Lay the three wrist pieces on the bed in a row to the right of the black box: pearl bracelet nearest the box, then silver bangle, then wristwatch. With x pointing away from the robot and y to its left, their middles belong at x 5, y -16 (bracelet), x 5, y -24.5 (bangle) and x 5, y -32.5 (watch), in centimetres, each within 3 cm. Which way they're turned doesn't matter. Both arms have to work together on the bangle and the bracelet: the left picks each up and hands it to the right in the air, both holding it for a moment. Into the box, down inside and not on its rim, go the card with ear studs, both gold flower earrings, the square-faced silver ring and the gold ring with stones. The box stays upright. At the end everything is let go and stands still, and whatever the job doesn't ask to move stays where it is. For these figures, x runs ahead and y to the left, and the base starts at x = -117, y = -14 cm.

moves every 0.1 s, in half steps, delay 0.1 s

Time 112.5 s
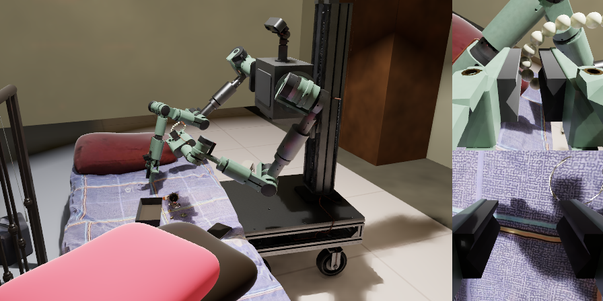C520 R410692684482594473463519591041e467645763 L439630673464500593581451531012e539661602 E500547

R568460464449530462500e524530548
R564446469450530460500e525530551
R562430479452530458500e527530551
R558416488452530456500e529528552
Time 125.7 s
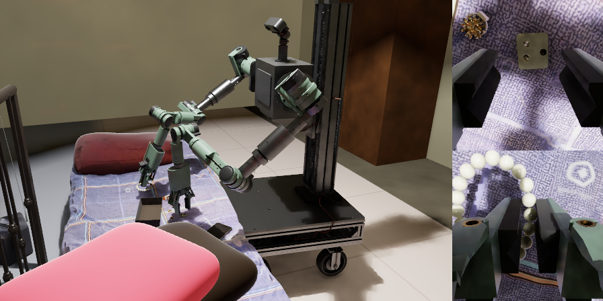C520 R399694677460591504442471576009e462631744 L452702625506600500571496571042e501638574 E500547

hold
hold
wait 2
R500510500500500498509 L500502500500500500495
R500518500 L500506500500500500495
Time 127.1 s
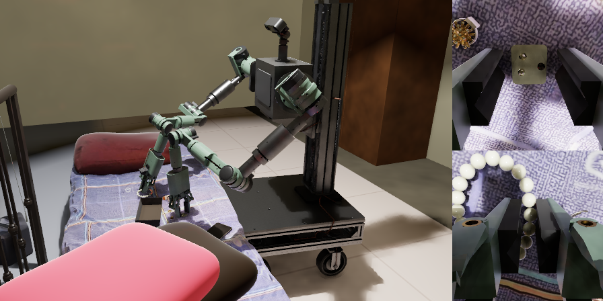C520 R399703677460592504442472576009e463633744 L452706627507600500568495573037e502639576 E500547

R500508500 L502508498
R500508498 L500508500
R500506498500500500514 L500504500500500500495
R500502500500500500513 L500502500500500500495
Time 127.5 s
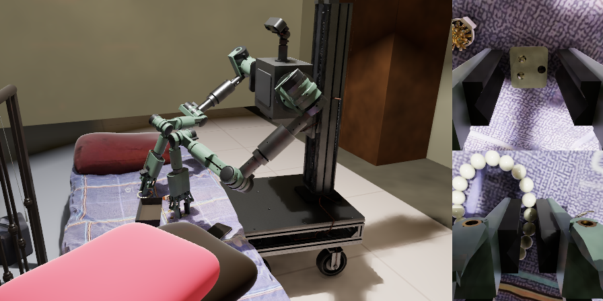C520 R399704677460592504442472576011e464633744 L452708627507600500568495573036e502639576 E500547

R500500500500500500509 L500502500500500500495
L500500500500500500495
L500500500500502500495
L500502500500502500495
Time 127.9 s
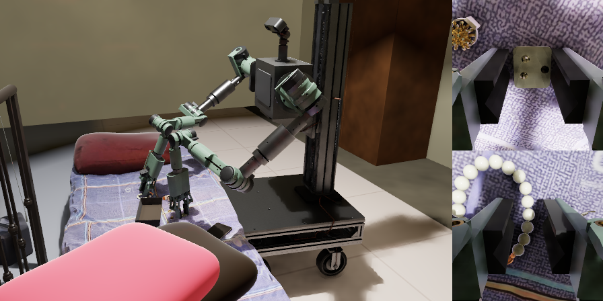C520 R399705677461592504442472576021e464633744 L452708626507600500569495573026e502639576 E500547

L500502500502500500495
L500500500502500500495
L502500502500500498495
L502502502500500498495
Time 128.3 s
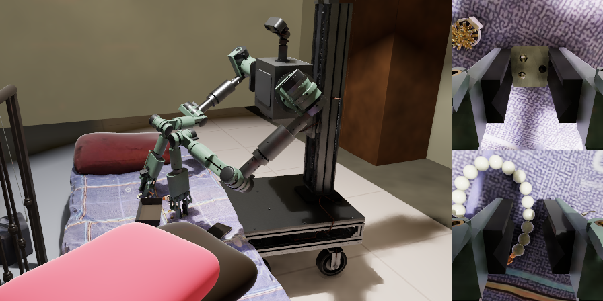C520 R399705677461592504442472576021e464633744 L451708626507600500569495573024e502639576 E500547

L500502500500500500495
R500492500 L500494500500500500509
R500480500 L502488500
R500476500 L502484502
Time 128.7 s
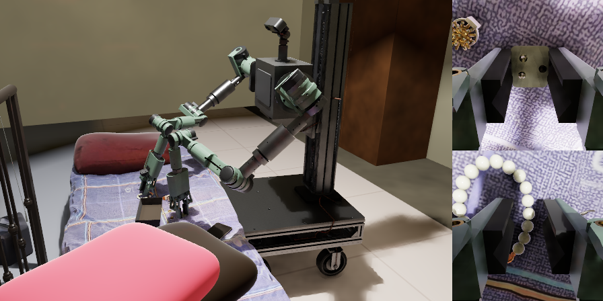C520 R399703677460592504442471576021e464633744 L452707626508600500569494572024e502639576 E500547

R500476500e505502497 L500480500
R500476500500500502521e505502497 L498478500
R500476500500500500521 L500478500
R500478500500500500515 L500478500
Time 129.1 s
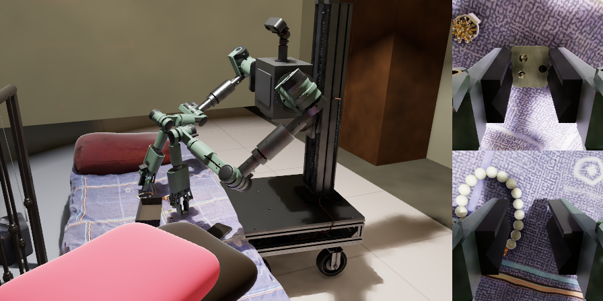C520 R399697677460592504442471576038e464633743 L452702627508600500569494572024e501638576 E500547

R500476500 L500480500
R500476500 L500480500
R498476500 L498478500
R500486500 L498484500
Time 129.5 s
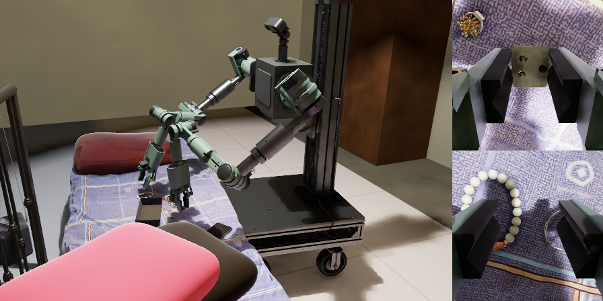C520 R399692677460591504442471576040e463632743 L452698627508600500569494572024e499637576 E500547

L500490502
L500492500
L500494500
L500494500
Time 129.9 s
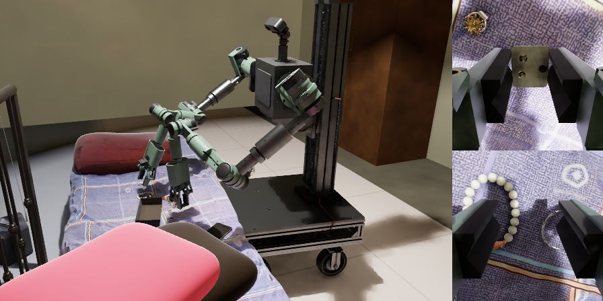C520 R399691677459591504442471576040e462631743 L452696627508600500569494572024e499636576 E500547

L500494500
hold
hold
hold
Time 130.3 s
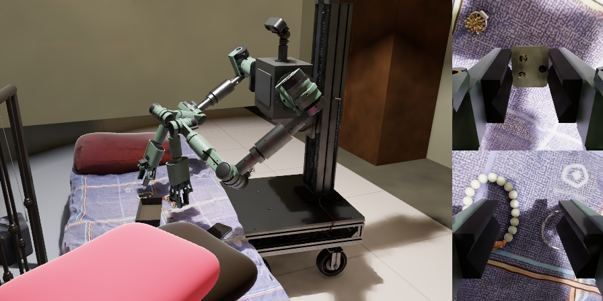C520 R399691677459591504442471576040e462631743 L452695627508600500569494572024e498635576 E500547

hold
L482500498e493496503
L441502487499500504500e480482508
L397504473500498508500e467466511
L373502461500498508500e458456513
L373498455500500510500e455452517
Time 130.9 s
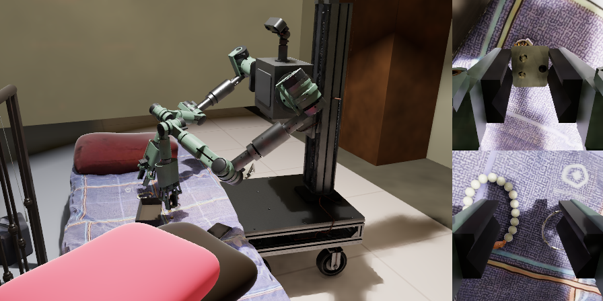C520 R399691677459591504442471576040e462631743 L437696622505600501569496572024e493631578 E500547

L396494454498500508500e464456514
L438496468499500504500e477472509
L476496490e491490504
L494498501
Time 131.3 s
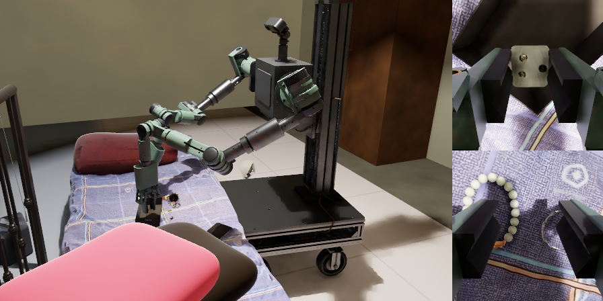C520 R399691677459591504442471576040e462631743 L418695614500600500569500572024e487623580 E500547

hold
hold
hold
R548502480495504487500e506498491
R655496439484510460500e521496470
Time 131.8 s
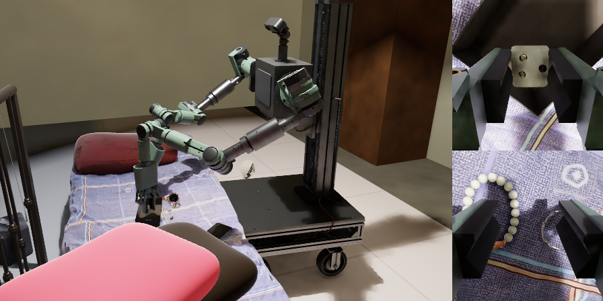C520 R401692677461592504442473577040e463631742 L418695614500600500569500572024e487623581 E500547

R730476416480512444500e532494458
R690470438488508454500e528496465
R581484475496502481500e512496482
R513496497
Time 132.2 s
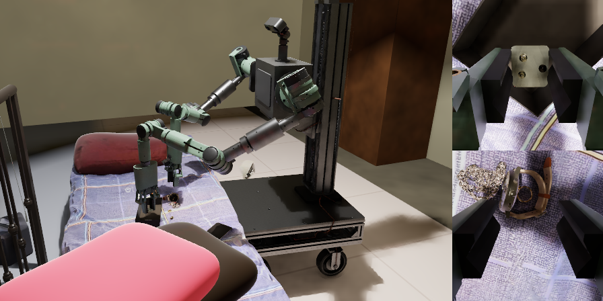C520 R438687663493600495443500582040e468630736 L418695614500600500569500572024e486623581 E500547

hold
hold
hold
R498524491492514490500e500510510
R493564476474542470500e504526530
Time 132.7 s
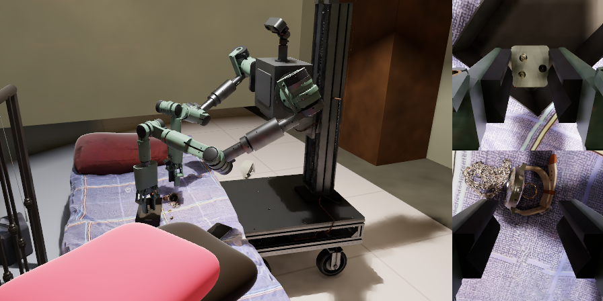C520 R438689663495600493447504585040e468631737 L418695614500600500569500572024e487623581 E500547

R489568477473546467500e505530534
R493536494487522483500e502516519
R500506498
hold
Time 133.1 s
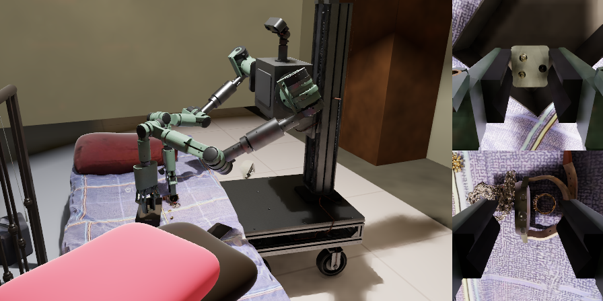C520 R437698661507598481468520592040e468634741 L418695614500600500569500572024e487623581 E500547

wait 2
R500504500500500500495 L500510500500500500505
R500506500500500500495 L500518500
R500506498500500500495 L500522498
R500506498500500500490 L502522498
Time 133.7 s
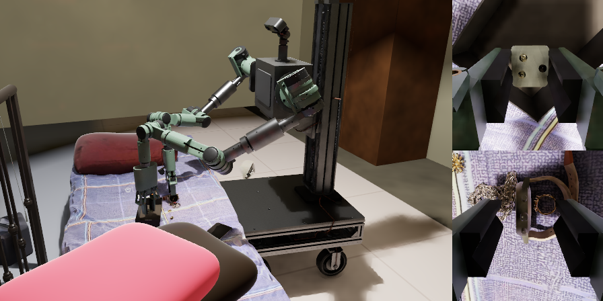C520 R436698660507598481468521592036e468634741 L418697615500600501569500572024e487623581 E500547

R500506500500500500495 L502520500
R500506500500500500495 L500520500
R502510498 L500520500
R501514496 L500522500
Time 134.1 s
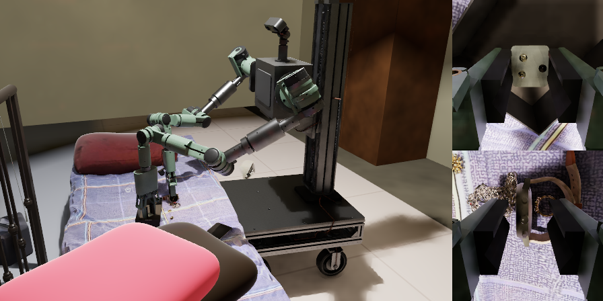C520 R437699660507598480468521592027e468634741 L418701615500600501569500572024e488624582 E500547

R500512498 L500522500
R502508498e492500506 L500520500
R502508498e490500506 L500520500
R500508500 L500520500
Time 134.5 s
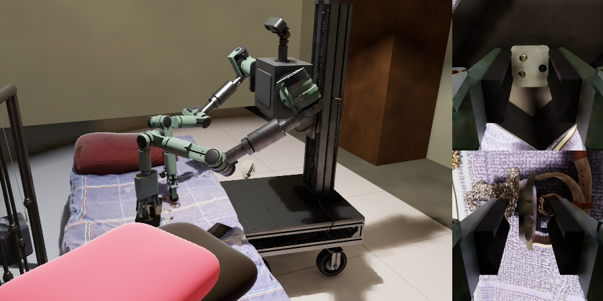C520 R438702659508598481468521592027e468635741 L418705615500600501569500572024e488625582 E500547

R498504500500500500495 L500510500500500500514
R500502500500500500495 L502502500500500500510
R500500500500500500490 L502502500500500500507
R500500500500500500490
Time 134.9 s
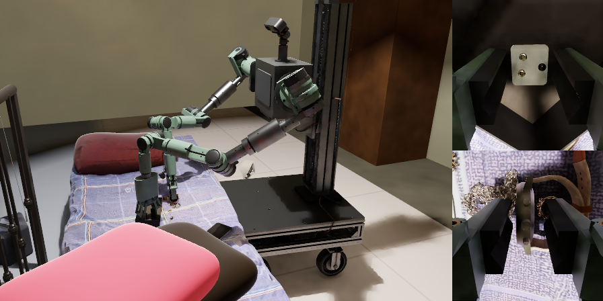C520 R437702659508598481468521592022e468635742 L418708615500600501569500572033e489626583 E500547

R500500500500500500490
R500502500500500502493
R500502500500500500494
R500500500500500500495
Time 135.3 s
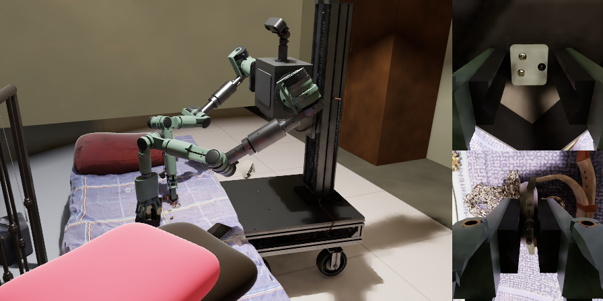C520 R438702659507598480467521592007e468635742 L418708615500600501569500572033e489626583 E500547

R500500500500500500495
R500502500500500500495
R500500500500500500496
R500500500500500500496
R500494500500500500505 L500490500
R500490500 L500478500
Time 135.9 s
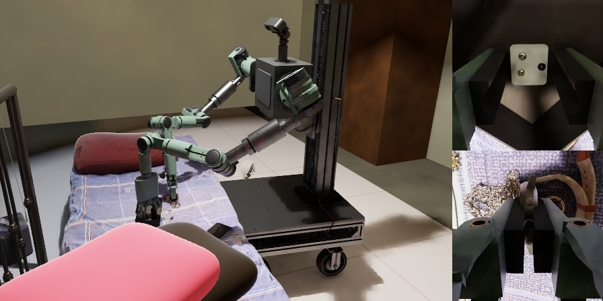C520 R438702659507598480467521592005e468634742 L419707615500600500569500572033e489626583 E500547

R500484500 L498476502
R500478500 L498476500
R500478500 L500476500
R500478500 L500476500e493488486
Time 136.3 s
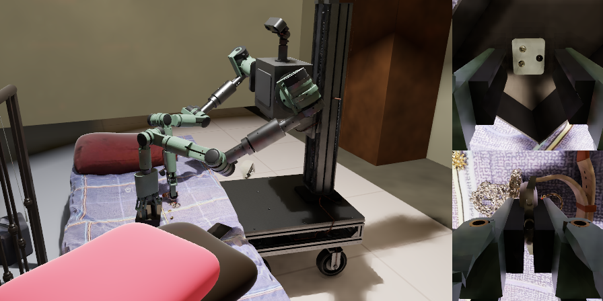C520 R437698659507598481467521592005e467634741 L419702615500600500569500572033e488625582 E500547

R500478500 L500478500e493488486
R498478500 L498482498
R498488500 L500488500
L500492500
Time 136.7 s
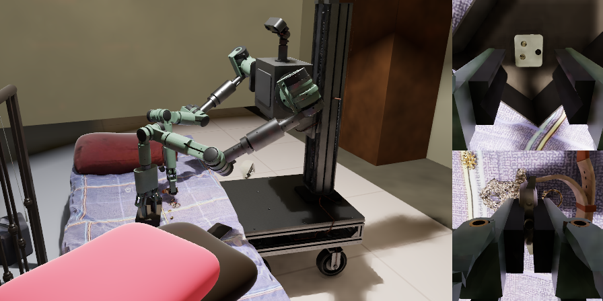C520 R437694659507598481467521592005e466632741 L419698615500600500569500572033e487623580 E500547

L500492500
L500492500
L500494500
Re491496504 L500494500
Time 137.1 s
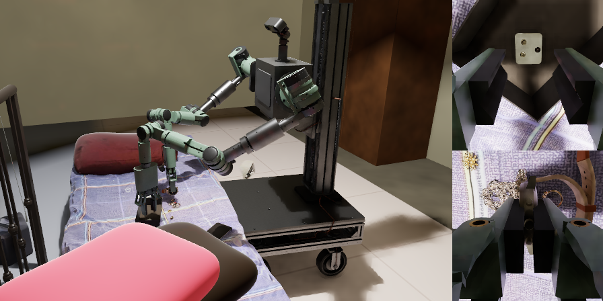C520 R437694659507598481467521592005e466632741 L419696615500600500569500572033e486622580 E500547

Re491496504 L500494502
L500492502
L500492500
L500494500
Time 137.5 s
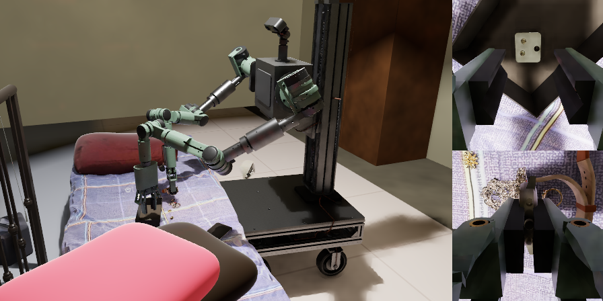C520 R437694659507598481467521592005e465632741 L419695615500600500569500572033e486622580 E500547

hold
hold
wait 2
R478500518e492500508
R419504568502500502500e471500539
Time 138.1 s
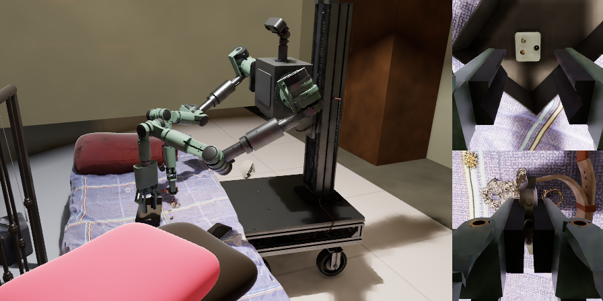C520 R436693660507598480467521592005e464632743 L419694615500600500569500572033e486622580 E500547

R357506628503500507500e448500575
R323500673502502509500e439498599
R329494693504502509500e441494606
R359490677505502507500e452492594
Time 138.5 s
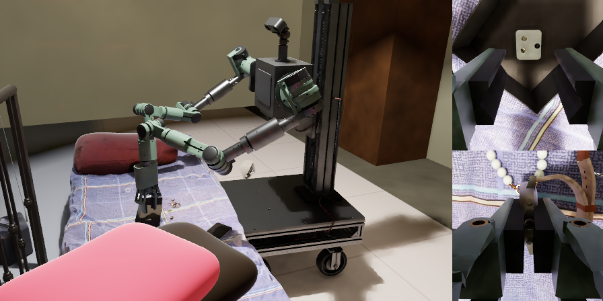C520 R401693693501598482465517592005e454631758 L419694614500600500569500572033e486622579 E500547

R414490616e472494561
R469496546e490500526
R496500509
hold
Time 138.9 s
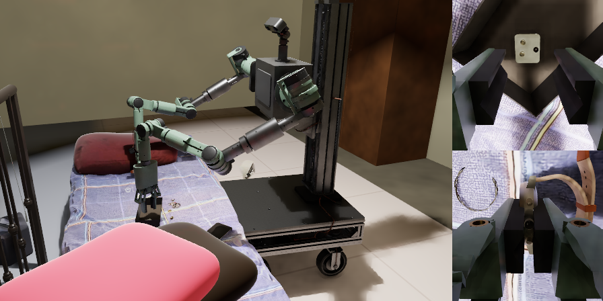C520 R390692709500599483466516593005e449630769 L418694615500600500570500572033e486622580 E500547

hold
hold
L502500500500498500500e502502498
L505500503500492502500e503504497
L511502505500486502500e506508491
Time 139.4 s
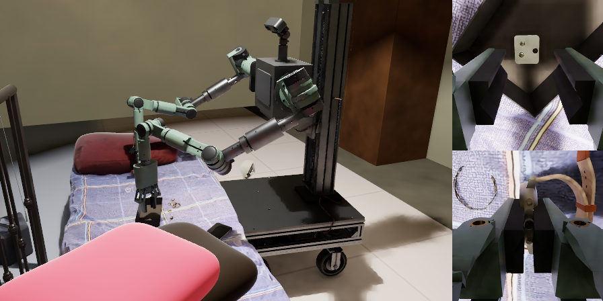C520 R391692709500599483466516593005e449630769 L418694616499600500568500573033e486622580 E500547

L517504506500480500500e508508490
L523504509500476500500e509510488
L530504511500472502500e512514484
L536504512500470500500e514514481
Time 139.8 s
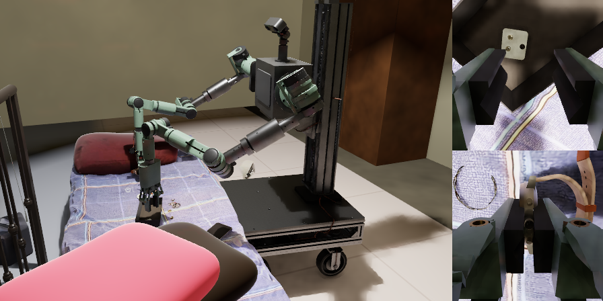C520 R391692709500599483466516593005e449630769 L422694618498600500554501584033e487624577 E500547

L538506512500470500500e514514483
L540508513500470500500e514514481
L545508512500472498500e514514481
L543508509500474498500e514514483
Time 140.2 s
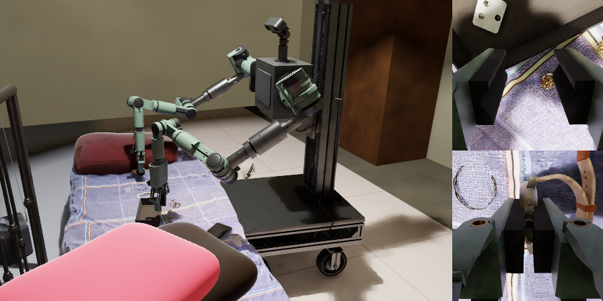C520 R391692709500599483466516593005e449630769 L431695621498600500532501595033e490627573 E500547

L539506509500476500500e514512485
L535506508500482500500e511510488
L527506506500488498500e508506492
L516504503500492498500e503504497
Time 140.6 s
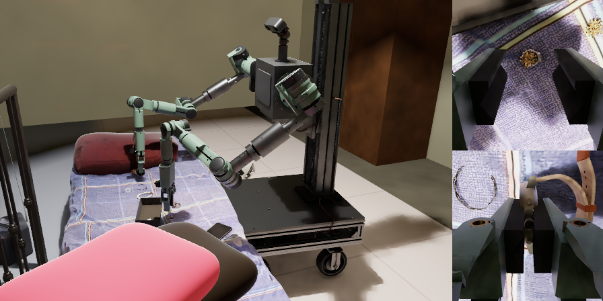C520 R391692709500599483466516593005e449630769 L439696623499600500515500599033e493629570 E500547

L506502499e500502498
hold
hold
hold
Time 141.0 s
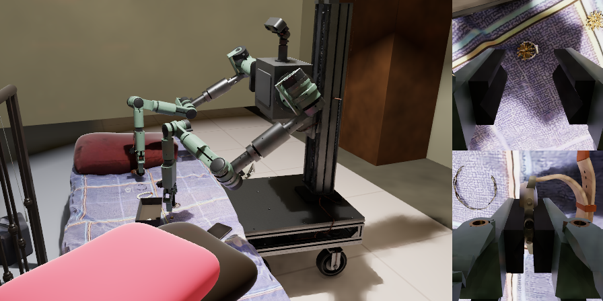C520 R391692709500599483466516593005e449630769 L440696623500600500513500599033e494629570 E500547

hold
L500516500498500498500e498502508
L500546498498500491500e500506518
L500552498500500490500e500508518
L502524500e500504510
L500504500
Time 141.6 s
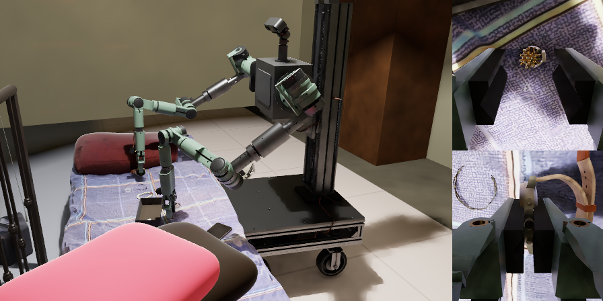C520 R391692709500599483466516593005e449630769 L440704622505600500513500599033e494630572 E500547

hold
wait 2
R500510500500500502509 L502508500
R500520500 L502514500
R502522500 L502516502
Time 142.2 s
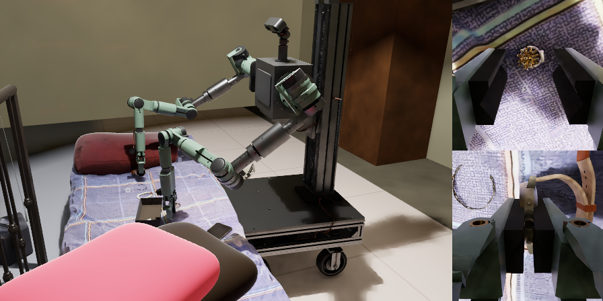C520 R391694710499599483466516593005e449631769 L440705622505600500513499599033e494631572 E500547

R502520498 L502516502
R500516498 L502512500
R500512500 L500508500
R500508500 L500508500
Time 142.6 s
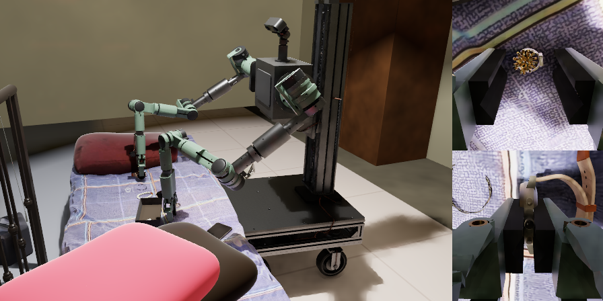C520 R391697709499599483466516593005e450632770 L441708623505600500513499599033e495631572 E500547

R500508500 L500508500
R500506500500500500521 L500506500500500500495
R500502500500500500521 L500502500500500500495
R500500500500500500515 L500500500500500500495
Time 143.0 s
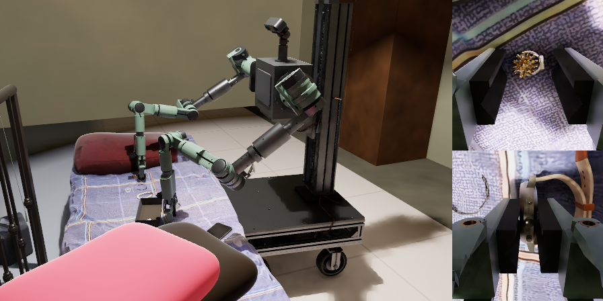C520 R391698709499599483466516593017e451632770 L440709622505600500513499599031e495632573 E500547

L500500500500500500495
L500502500500500500495
L500502502500500500495
L500502500500500500495
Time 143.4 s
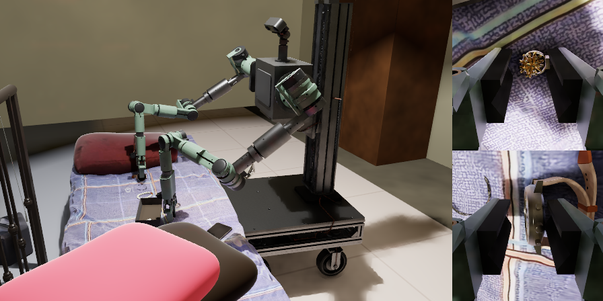C520 R391698709499599483466516593025e450632769 L440708621505600499512500599023e495632572 E500547

L500502500500500500495
L502502502500500500495
L502502502500500500495
L502502500500500500495
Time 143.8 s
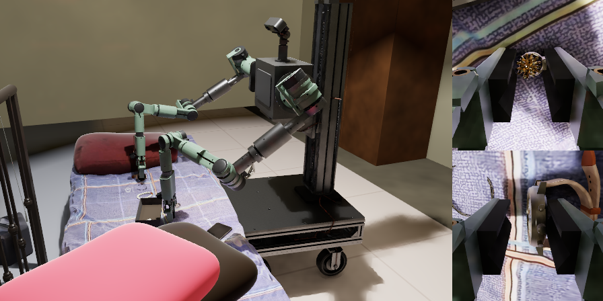C520 R391698708500599483465516592025e450632769 L440708621504600499513500599018e495631572 E500547

L502502502500500500495
L502502502500500500495
L502502502500500498495
L501502504502500498495
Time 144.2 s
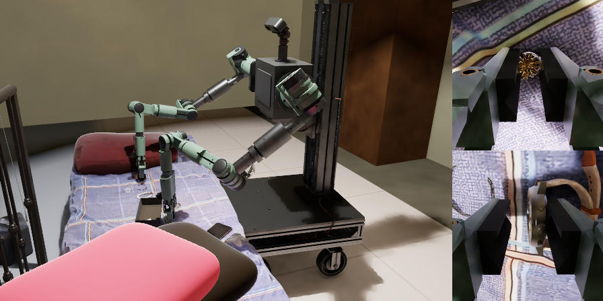C520 R391698708500599483465516592025e450632769 L440708620504600498513501599013e496631572 E500547

L502502502502500500495
L502502502500500500495
R500492502 L502496502500500500509
R499482504 L503490503
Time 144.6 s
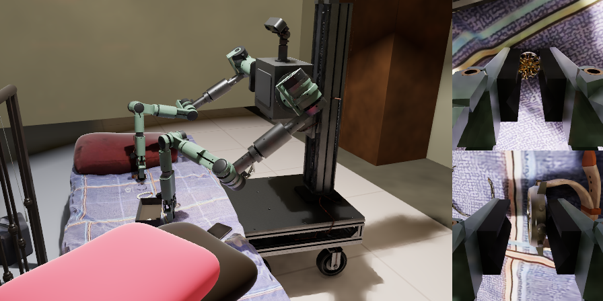C520 R391698708500599483465516592025e450632769 L440708620504600499513501599012e495631572 E500547

R499478504 L502484502
R499476504 L500480500
R499478504e502498492 L500478500
R499478504e502498490 L500478500
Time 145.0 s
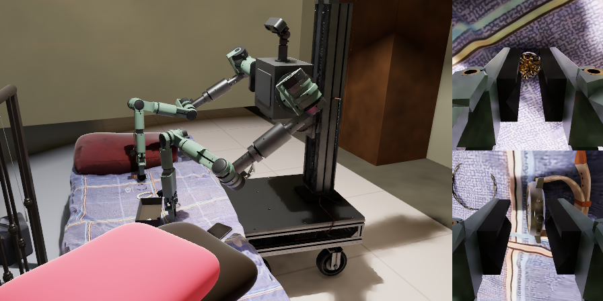C520 R391692710499599483465515593025e449631769 L442705622505600499513500599012e495631572 E500547

R502478502500500500521 L500478500
R502478500500500500521 L500480500
R500478500500500500515 L498480500
R498478500 L498478500
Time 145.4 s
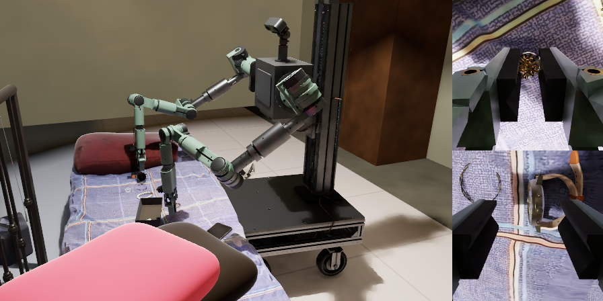C520 R391688709500599483465516592044e449630768 L441701622505600499513500599012e494629572 E500547

R498476498 L500478500
R500476498 L500478500
R500488500 L500488500
hold
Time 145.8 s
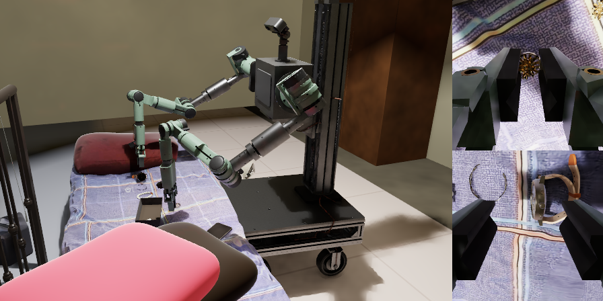C520 R391684709500599483465515592045e448629767 L441696622505600499513500599012e493628571 E500547

hold
hold
L485500503e494498507
L453498510502498502500e484488527
L420496517503496507500e475480548
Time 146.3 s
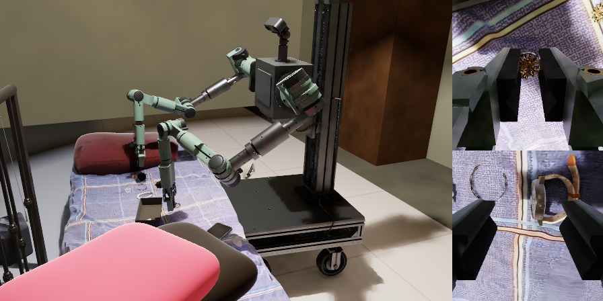C520 R391684709500599483465515592045e448629767 L437696622505600500512500599012e491626575 E500547

L405494520500498508500e470472561
L414494519501500506500e469468565
L433496516499502504500e475470558
L461498510e485480538
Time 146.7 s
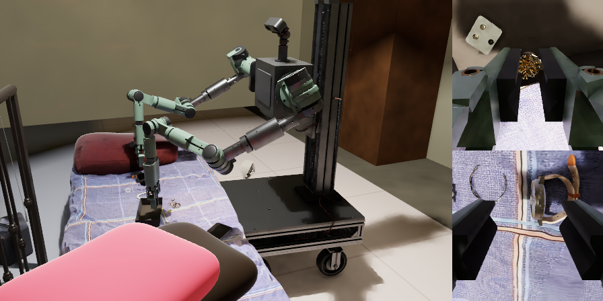C520 R391684709500599483465515592045e448629767 L421695625501600500512500599012e486622584 E500547

L485498505e495492515
hold
hold
hold
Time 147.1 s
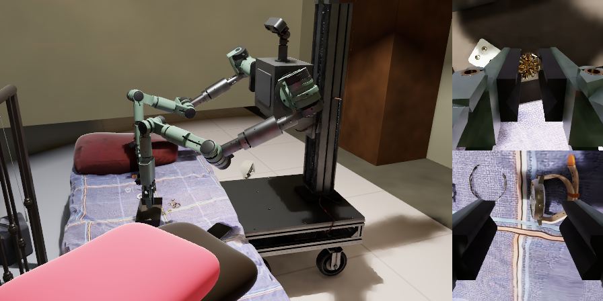C520 R391684709500599483465515592045e448629767 L417695626500600500512500599012e484619589 E500547

hold
L500512500
L500522500
L500522502
L500524500
L500524500
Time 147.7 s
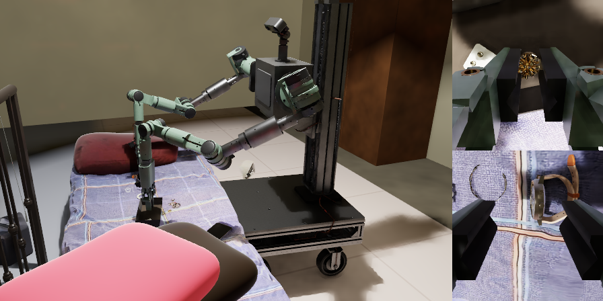C520 R391684709500599483465515592045e448629767 L417699626500600500512500599012e485620589 E500547

L502524500
L500524500
L500526500e499500494
L502522500e499498494
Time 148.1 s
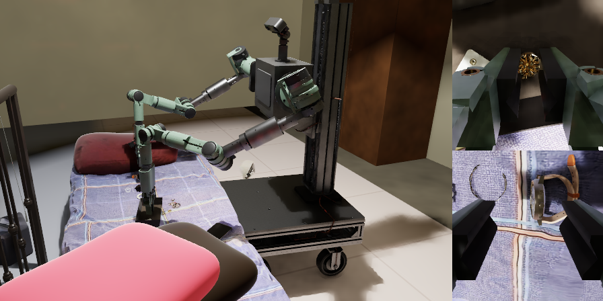C520 R391684709500599483465515592045e448629767 L417704627500600500513500599012e485621590 E500547

L500520500
L500510500500500500514
L500502498500500500510
L500500500500500500506
